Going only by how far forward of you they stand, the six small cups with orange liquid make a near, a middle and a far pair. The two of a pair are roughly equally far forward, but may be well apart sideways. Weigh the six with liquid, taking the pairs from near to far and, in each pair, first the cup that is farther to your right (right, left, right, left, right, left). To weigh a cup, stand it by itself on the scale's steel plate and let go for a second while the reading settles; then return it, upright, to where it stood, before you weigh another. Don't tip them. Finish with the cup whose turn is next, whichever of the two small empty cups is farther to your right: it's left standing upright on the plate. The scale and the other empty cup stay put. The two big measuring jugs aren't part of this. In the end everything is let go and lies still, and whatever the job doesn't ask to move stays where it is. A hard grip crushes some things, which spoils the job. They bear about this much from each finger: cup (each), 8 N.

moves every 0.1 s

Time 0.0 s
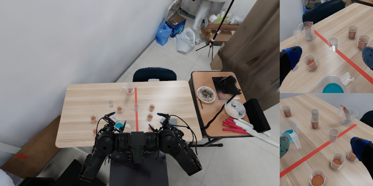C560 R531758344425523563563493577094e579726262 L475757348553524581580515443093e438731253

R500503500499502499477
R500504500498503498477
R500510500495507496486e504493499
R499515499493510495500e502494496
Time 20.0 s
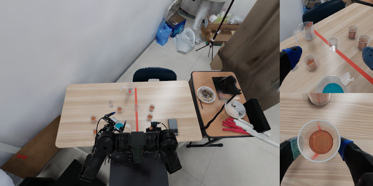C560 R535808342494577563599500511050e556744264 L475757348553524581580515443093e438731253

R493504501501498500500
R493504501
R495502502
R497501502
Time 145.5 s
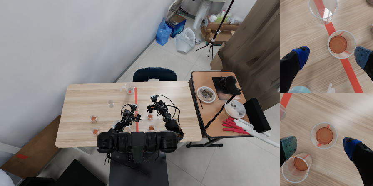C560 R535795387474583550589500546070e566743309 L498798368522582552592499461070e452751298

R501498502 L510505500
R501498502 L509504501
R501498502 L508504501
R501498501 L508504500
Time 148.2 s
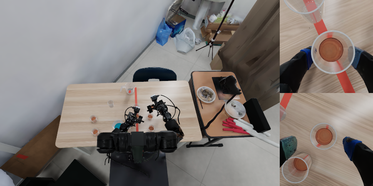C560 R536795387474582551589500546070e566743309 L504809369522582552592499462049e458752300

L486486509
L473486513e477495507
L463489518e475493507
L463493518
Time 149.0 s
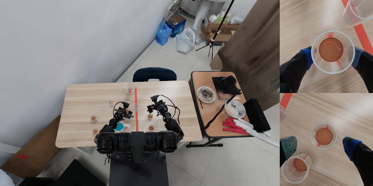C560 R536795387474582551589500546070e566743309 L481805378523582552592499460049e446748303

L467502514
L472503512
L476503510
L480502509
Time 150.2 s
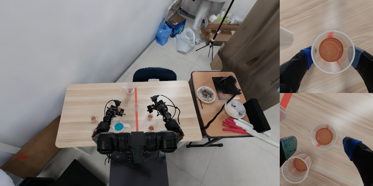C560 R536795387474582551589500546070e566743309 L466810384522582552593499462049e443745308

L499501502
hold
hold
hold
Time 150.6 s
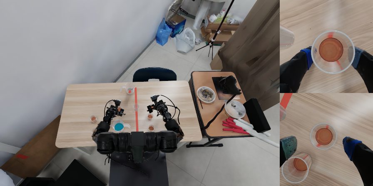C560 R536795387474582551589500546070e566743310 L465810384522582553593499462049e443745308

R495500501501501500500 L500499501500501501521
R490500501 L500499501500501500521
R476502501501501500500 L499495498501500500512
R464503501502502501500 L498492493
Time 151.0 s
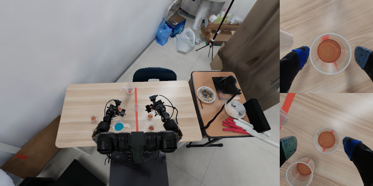C560 R531795388476581553590499543070e563744310 L467809384523582553592499460070e442745307

R471502500 L498494494
R473502500501501501500 L492489491
R470503502502502500500 L490482485
R461503501502501501500 L490480483
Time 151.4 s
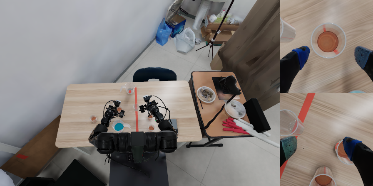C560 R519795388475579556591500541070e556746311 L465804379523582552592500461070e438744302

R463504502502501501500 L489478482
R465505503502502500500 L488476481
R467506502502502500500 L487478482
R472510503 L490481488
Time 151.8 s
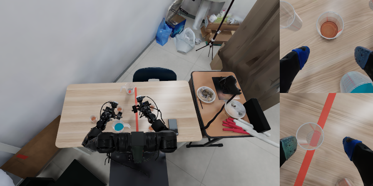C560 R505797389476577559592500538070e547747313 L461796372523582553592499461070e431741295

R477515504501501500500 L492483492
R487511502 L495489497
R495505499 L499494507
L502496513
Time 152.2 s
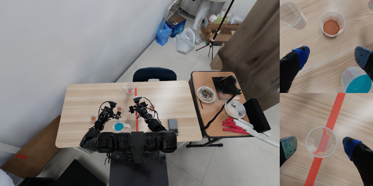C560 R500800389475577559593501538070e542747314 L459791373522582553592500461070e429740294

Re505497506 L503494516
Re506496507 L503497513
L503500509
L503501507
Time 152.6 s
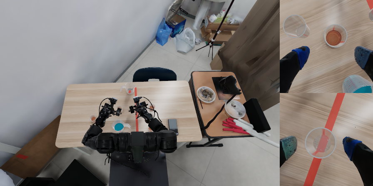C560 R500800390476576560593499538070e543746315 L460790378522581554593500462070e431740299

L502501506
L502501506
L502500507
L502500506
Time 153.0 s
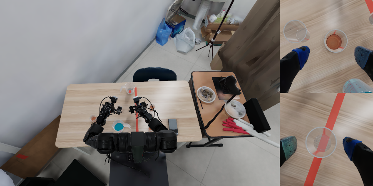C560 R500800389476577560593499538070e544746316 L461790381522581554593500462070e432741301

L501500503
Re504497504
Re504498504
hold
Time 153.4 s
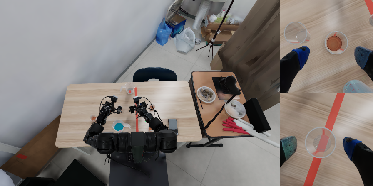C560 R501800390476577560593499538070e544746317 L461789382522581554593500462070e433741302

hold
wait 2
R499509500
R499517501
R499521499
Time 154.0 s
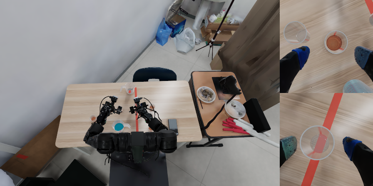C560 R501804390477576560593499537070e543745317 L461790382522582553593500462070e433741302

R498518499
R499513499499500500488
R499509500499500500488
R498503501500500501482
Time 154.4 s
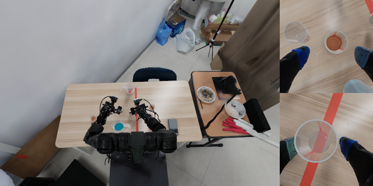C560 R501809390477577560593498538057e540745318 L461790382522582553592500462070e433741302

R498500501500500501488
R498499500500500501493
hold
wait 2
R501494499
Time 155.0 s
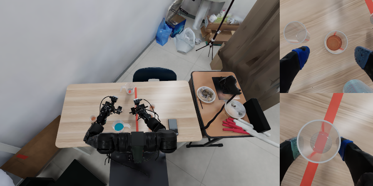C560 R501809390477577559593499538049e541745318 L461790382522582553592500462070e433741302

R503489497
R514478493
R524471488500501499500e541501488
R534466486501502500500e548498484
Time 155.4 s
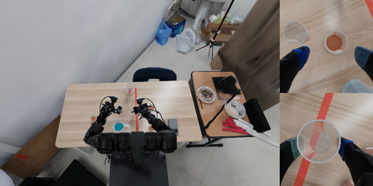C560 R508800387478577560593499536049e551746314 L461790382522582553592500462070e433741302

R538465483502501500500
R537476482500502500500
R533483485500502500500
R531486485500502501500
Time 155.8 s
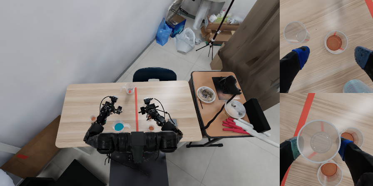C560 R522790382479577561594499533049e566743308 L461790382522582553592500462070e433741302

R519492489
R522496490500502499500
R526497486
R537498483500502499500
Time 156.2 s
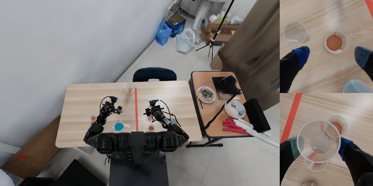C560 R533789377481577561595499531049e574740302 L461790382522582553592500462070e433741302

R523499489
R520502489500501500500
R524504486500501501500
R536507482499503499500
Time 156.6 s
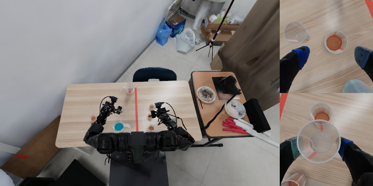C560 R543789373482577562596500529049e580736296 L461790382522582553592500462070e433741302

R522504488
R520506488
R524507486501501501500
R535511481499503499500
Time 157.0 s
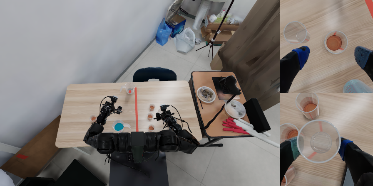C560 R553791368482576563596500527049e584732291 L461790382522582553592500462070e433741302

R524509487
R523509488
R527509485500502500500
R536514480499503498500e505490485
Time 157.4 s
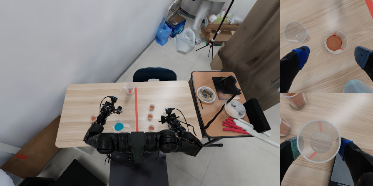C560 R563795364484576563597500525049e587728287 L461790382522582553592500462070e433741302

R523510487e502496490
R521510488499502499500
R522509488
R526512485
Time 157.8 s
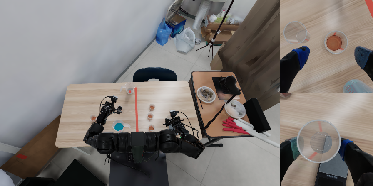C560 R571798359485576563597500523049e588726284 L461790382522582553592500462070e433741302

R521510488499502499500
R515507492
R511507493
R509508494
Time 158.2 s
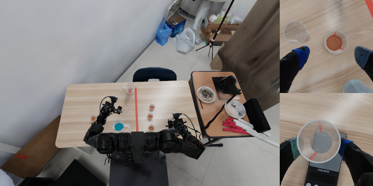C560 R576801357486576563598500522049e588726283 L461790382522582553592500462070e433741302

R508508494
R505508495
R503508495
R504508495
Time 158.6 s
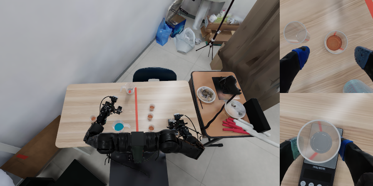C560 R579804355487577563598500521049e588726283 L461790382522582553592500462070e433741302

R505506497
R503504499
R500502499
hold
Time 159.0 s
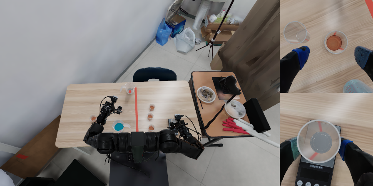C560 R580805355487577563598500521049e588727283 L461790382522582553592500462070e433741302

hold
R499500500500500500522
R499500499500500500522
R500496496500500500513
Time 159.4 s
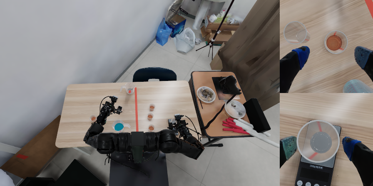C560 R579805354487577563598500521069e588726283 L461790382522582553592500462070e433741302

R501492494
R504482484
R505473477
R503473471
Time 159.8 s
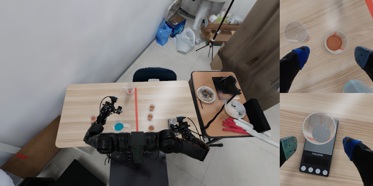C560 R581797348487576564598499520070e592717281 L461790382522582553592500462070e433741302

R499475470
R498481482
R496487495
R498487502
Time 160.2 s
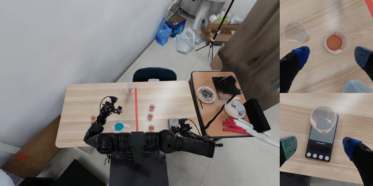C560 R581790343487576563598500520070e596704282 L461790382522582553592500462070e433741302

R499488500
R502487490e499487489
R504485482e489502449
R508490484
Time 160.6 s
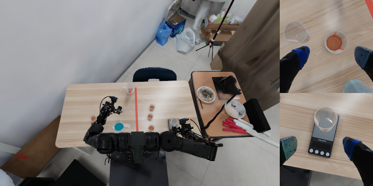C560 R582785339486577563598500522070e595700278 L461790382522582553592500462070e433741302

R507495494
R499498502
R498499501
hold
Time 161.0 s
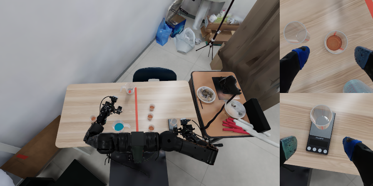C560 R583784339487577563598499520070e594700274 L461790382522582553592500462070e433741302

hold
hold
hold
hold
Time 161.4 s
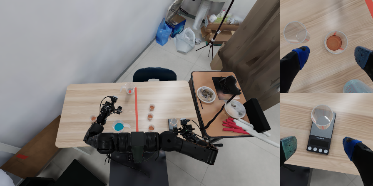C560 R583784339487577563598500520070e594700274 L461790382522582553592500462070e433741302

hold
hold
hold
hold
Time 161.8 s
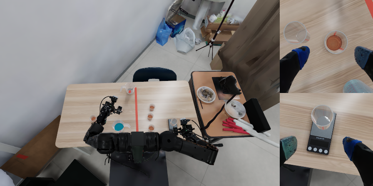C560 R583784339487577563598500521070e594700274 L461790382522582553592500462070e433741302

hold
hold
hold
hold
